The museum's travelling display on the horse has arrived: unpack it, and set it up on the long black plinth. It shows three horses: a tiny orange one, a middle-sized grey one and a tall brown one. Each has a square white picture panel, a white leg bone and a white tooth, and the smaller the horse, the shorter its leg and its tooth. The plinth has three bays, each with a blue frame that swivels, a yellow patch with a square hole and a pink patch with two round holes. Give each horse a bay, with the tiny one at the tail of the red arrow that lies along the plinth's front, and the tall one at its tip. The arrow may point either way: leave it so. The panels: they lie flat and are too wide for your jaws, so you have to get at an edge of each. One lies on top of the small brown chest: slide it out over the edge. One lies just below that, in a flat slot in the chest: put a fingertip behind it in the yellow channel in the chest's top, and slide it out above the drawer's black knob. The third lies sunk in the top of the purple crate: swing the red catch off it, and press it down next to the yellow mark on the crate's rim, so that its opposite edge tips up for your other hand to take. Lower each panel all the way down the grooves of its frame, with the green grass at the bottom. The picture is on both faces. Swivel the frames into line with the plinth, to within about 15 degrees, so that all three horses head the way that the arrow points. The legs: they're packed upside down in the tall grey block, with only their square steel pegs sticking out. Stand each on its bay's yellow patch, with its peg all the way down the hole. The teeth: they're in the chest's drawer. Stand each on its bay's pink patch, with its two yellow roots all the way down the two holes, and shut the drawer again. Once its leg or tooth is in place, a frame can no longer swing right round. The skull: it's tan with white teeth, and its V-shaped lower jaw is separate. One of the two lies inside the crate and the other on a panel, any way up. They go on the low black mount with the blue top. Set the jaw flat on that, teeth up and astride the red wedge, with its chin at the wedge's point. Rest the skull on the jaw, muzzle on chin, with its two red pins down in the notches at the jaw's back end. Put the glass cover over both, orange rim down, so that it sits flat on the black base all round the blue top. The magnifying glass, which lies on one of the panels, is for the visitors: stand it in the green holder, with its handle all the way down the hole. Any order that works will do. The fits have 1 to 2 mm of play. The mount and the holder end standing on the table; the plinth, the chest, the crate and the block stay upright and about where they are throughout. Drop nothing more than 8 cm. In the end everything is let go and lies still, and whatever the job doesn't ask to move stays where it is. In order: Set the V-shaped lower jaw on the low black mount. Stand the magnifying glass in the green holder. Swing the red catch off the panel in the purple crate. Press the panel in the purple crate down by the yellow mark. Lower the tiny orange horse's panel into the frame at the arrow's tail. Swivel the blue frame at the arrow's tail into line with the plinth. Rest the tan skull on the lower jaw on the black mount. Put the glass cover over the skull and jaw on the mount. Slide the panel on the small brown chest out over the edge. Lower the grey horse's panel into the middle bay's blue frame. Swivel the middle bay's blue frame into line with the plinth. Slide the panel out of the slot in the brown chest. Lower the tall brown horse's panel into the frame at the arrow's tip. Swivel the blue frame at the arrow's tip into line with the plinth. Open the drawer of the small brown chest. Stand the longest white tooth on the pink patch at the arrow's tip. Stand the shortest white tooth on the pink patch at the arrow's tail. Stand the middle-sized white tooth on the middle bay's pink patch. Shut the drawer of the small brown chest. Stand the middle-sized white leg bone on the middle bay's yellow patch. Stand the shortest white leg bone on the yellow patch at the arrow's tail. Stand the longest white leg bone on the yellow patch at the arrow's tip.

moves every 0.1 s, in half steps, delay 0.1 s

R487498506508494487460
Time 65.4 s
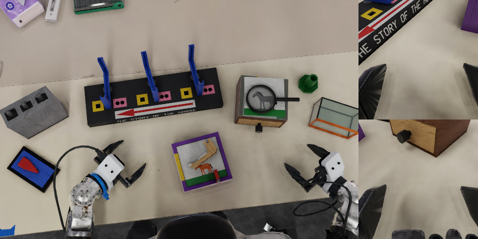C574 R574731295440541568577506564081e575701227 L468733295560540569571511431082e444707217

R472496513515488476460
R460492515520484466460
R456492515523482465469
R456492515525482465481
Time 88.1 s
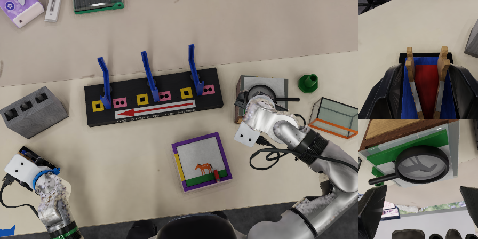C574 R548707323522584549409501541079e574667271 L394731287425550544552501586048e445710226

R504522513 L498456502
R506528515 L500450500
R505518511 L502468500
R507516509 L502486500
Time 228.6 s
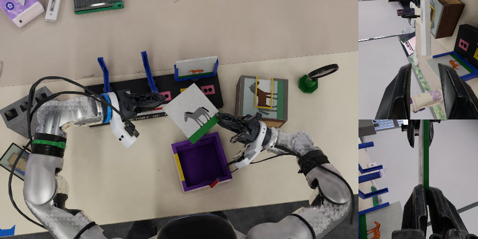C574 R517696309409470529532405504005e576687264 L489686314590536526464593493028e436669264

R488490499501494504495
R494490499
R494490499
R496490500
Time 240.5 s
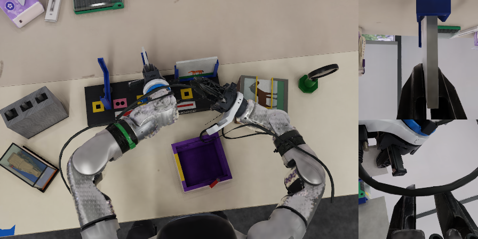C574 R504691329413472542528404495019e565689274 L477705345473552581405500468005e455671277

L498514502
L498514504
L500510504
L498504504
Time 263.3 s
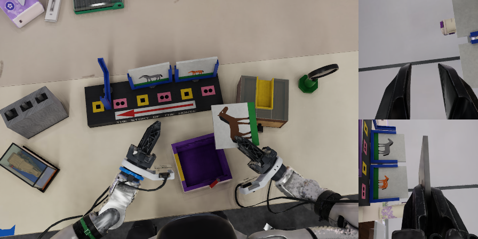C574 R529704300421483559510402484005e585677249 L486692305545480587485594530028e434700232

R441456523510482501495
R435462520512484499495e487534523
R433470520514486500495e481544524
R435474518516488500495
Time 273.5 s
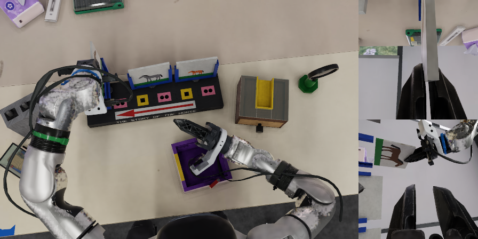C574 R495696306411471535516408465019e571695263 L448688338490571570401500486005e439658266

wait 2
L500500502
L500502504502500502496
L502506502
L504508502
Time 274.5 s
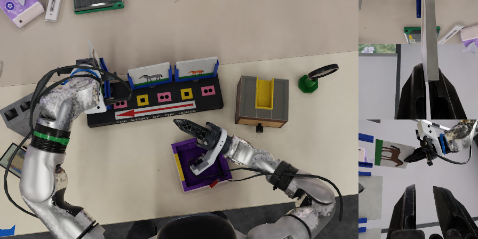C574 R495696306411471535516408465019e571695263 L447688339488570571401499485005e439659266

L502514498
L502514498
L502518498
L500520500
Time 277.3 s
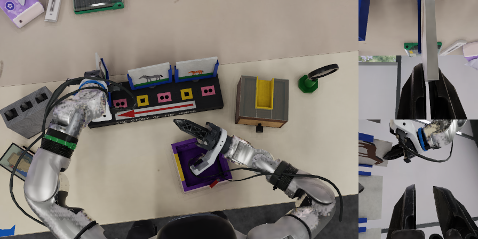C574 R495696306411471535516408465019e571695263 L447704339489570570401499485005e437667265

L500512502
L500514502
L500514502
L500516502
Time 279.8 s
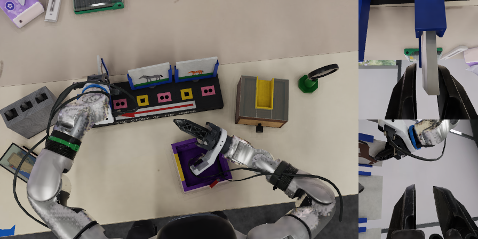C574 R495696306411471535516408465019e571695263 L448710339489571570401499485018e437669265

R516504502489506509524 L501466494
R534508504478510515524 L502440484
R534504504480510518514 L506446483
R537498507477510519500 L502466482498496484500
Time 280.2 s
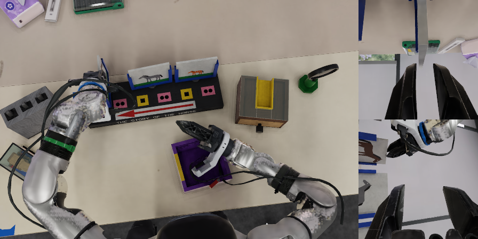C574 R498698306413471540519406472042e572696261 L447702339487569571401498485018e436667264

R542502505473512523500 L494478481500488470500
R550506504467514526500 L484484482501484460482
R552504504466516528500 L488496482501484458482
R552504504466516528500 L490506487501484456493
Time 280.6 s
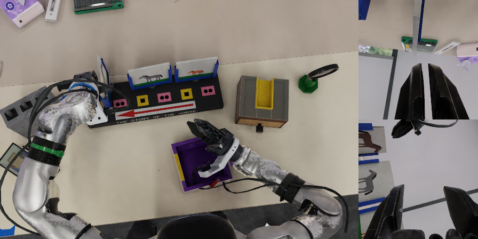C574 R505700307421468552529405486043e575696256 L445698335493570571403513478004e433665261

R550506504466516528500 L490510487501482456500
R550508504468516530500 L491512489504482454500
R550510504468516530500 L491514489503482456500
R548512502468518528500 L495516489503482456500
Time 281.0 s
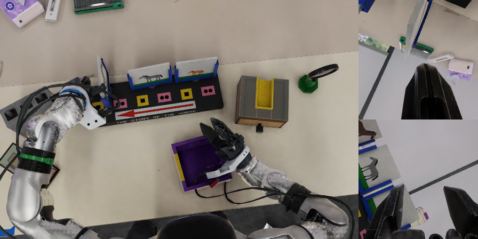C574 R514702308432468566543410500043e577695251 L442701333503570571412536468000e430667256

R548512502468518528500 L497516490503484456500
R546514500468518528500 L499518490504484454500
R546516502468518528500 L499516492506482454500
R544518499468518528500e504502466 L497518494505480456500
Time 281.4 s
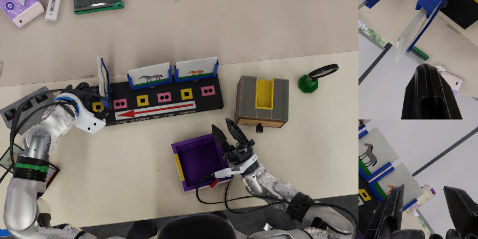C574 R522704308445471579558419511043e579695246 L441705331513568573428556460000e428670252

R542520499468520528500e504504466 L497516494505480456500
R541520497470520531500 L499518494505480456500
R537520497470520529500 L499518492505480456500
R537526495470520531500 L501522492505480456500
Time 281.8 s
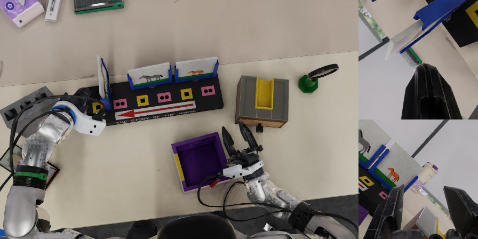C574 R529708308459479589572432517043e580695241 L440709329520562576449573454000e427674249

R535528494468520530500 L505522493505480456500
R535530492468522530500 L515524496505480456500
R533530490470522531500 L523526495505482456500
R533532490470522529500 L525518497504488470500
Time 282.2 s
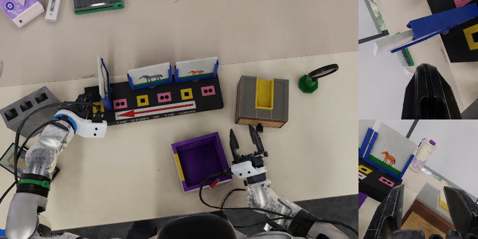C574 R535712307474490596584449517043e580695238 L441714328525554580473583452000e427678246

R532534490470522529500 L521506497502494484500
R530534490468522528500 L512500498501498494500
R530536488468522528500 L506504497e502512496
R530538486468522528500 L502504496e502512496
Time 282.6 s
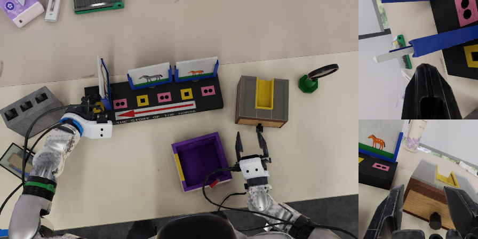C574 R541717306488503599593467512043e580696235 L444715328527550582483586453000e427681245

R530538486470522529500 L500504498
R528536485472522527500 L498504498
R524532487475520523500 L500506496
R518526488479516520500 L499506496
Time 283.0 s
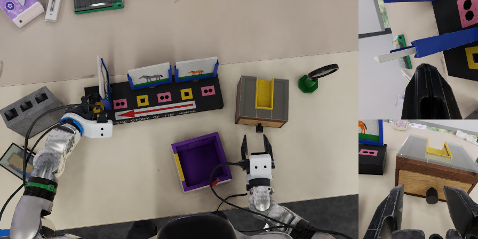C574 R546723305500518598599484503043e580696233 L444715328527550582484587453000e427682245

R514524488482512516500e496504483 L500504496
R510522487484510512500e496504483
R507520489487508510500
R507518489487506508500
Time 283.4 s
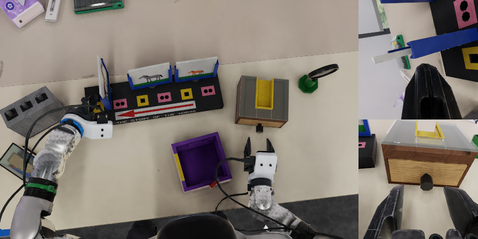C574 R549726304506528596600493496043e579697231 L444715328527551582484586452000e427682245

R508520487487508510500
R505518489489506509500
R503512490493504505500
R501508492
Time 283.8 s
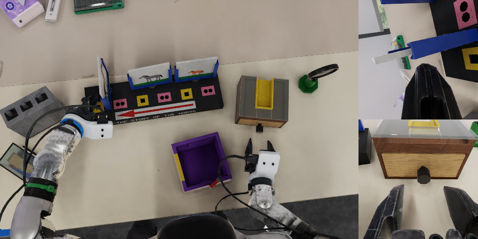C574 R550728303508533594600498493043e579697230 L445715328527550582484586452000e427682245

R499506492
R499506492
R499506492
R499504494
R499502496
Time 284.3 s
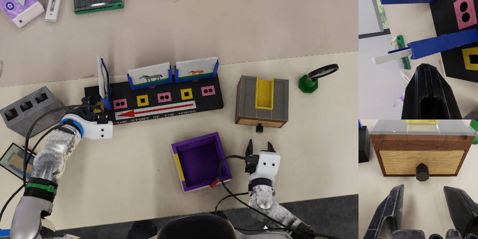C574 R550729303508534594600498492043e579697230 L445715328527550582484586452000e427682245

R498502498
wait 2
L518500502
L536500504
L549500510
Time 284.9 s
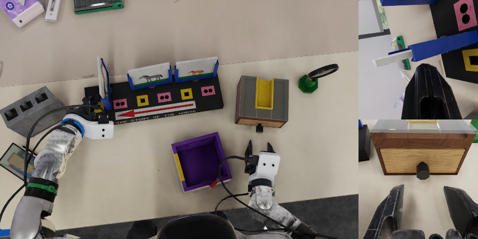C574 R550729302508535593600498492043e579697230 L446715328527551582484586452000e427682245

L552502517
L537500513
L528500518
L524500521
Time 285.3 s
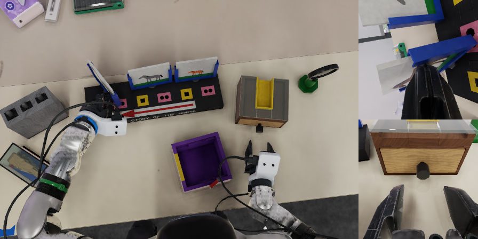C574 R550729302508535593600498492043e579697230 L453715330527551582485586452000e429685247

L525500523
L514502514
L510502515
L508500517
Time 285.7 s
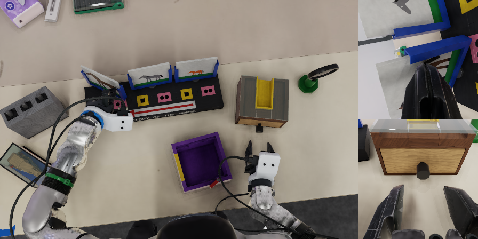C574 R550729302508535593600498492043e579697230 L456715333527551582484586452000e431686250

L510500519
L508500517
L508500519
L508500517
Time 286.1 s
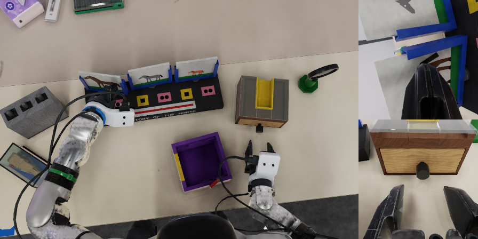C574 R550729302508535593600498492043e579697230 L456715335527551582485586452000e432686253

L506500513
L507500507
L505498505
L506498503
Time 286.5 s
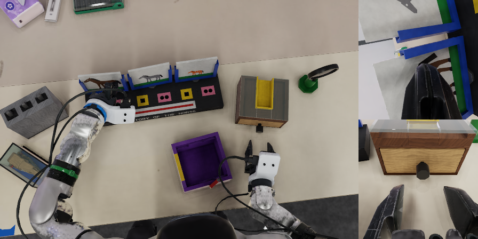C574 R550729302508535593600498492043e579697230 L457716337527551582484586451000e433686254

L506498503
L506498503
L504498502
L504498502
hold
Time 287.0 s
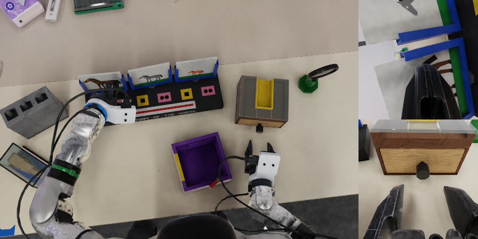C574 R550729302508535593600498492043e579697230 L457716337527551582484586452000e433686255

hold
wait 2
R502504514 L494488481
R503508527 L488480466
R504512531 L487472460
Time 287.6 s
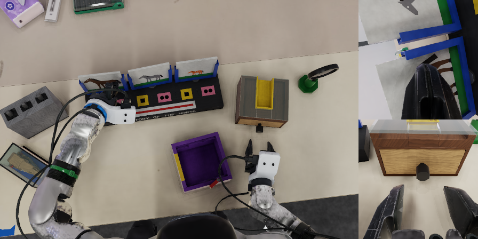C574 R550729304508534594600498492043e578697230 L456715336526551582483586452000e432686254

R507512525 L494476467
R508510519 L497482475
R506508519 L500492486
R504506519 L499498494
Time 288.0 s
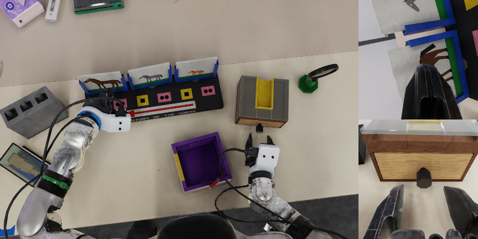C574 R550731308508534594600498492043e578699233 L455711331527550582482586453000e429683249

R503506521 L497502496
R504506519 L497502496
R504506519 L497502496
R504506519 L499502496
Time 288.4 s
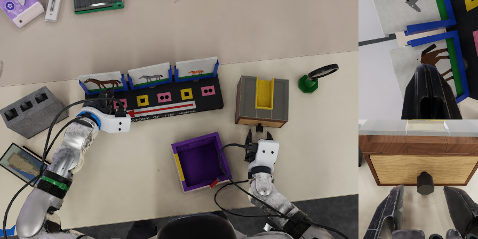C574 R551732311508534594600498492043e577700235 L455710331527550582483587453000e429683248

R504504515 L498502498
R503502508
R501500504
R501498504500502500460
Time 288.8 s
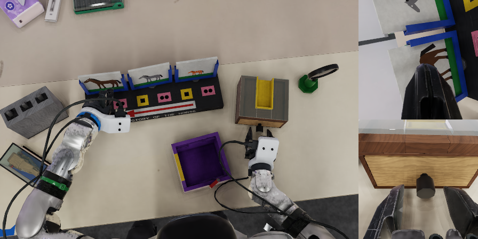C574 R551733312508535593600498492043e576701236 L455711330527550582483586452000e429683248

R501496504500502500460
R501496504500500500471
R500498502500500500482
R500496502500500500482
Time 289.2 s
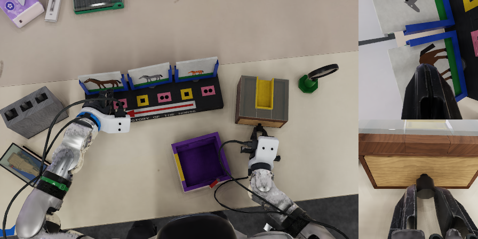C574 R551733313508535593600497492018e576701237 L455711330527551582484586452000e429683248

R502496502500500500482
hold
hold
hold
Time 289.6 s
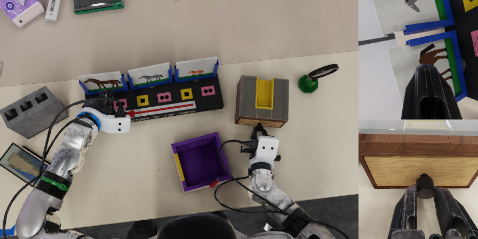C574 R551733313508536593600498492018e576701236 L455711330527551582484586452000e429683248

hold
R497498473
R495498445
R491498424
R491498426
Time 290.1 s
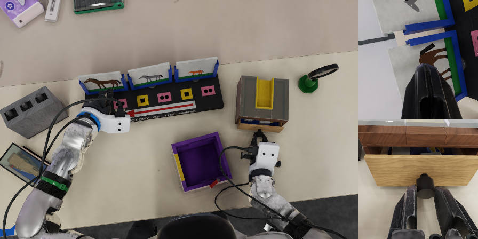C574 R551733307508536593600498493018e577700233 L455711330527551582484586452000e429683248

R492498449
R493498457
R493498459
R493498459
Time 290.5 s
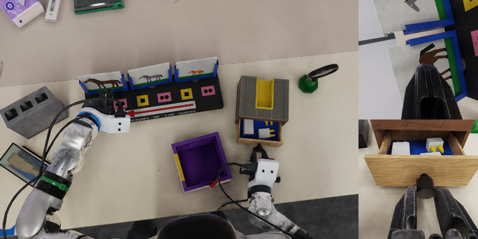C574 R550733298508536593600498492018e578697227 L455711330527551582484586452000e429683248

R494498465
R494498471
R495498475
R495498477
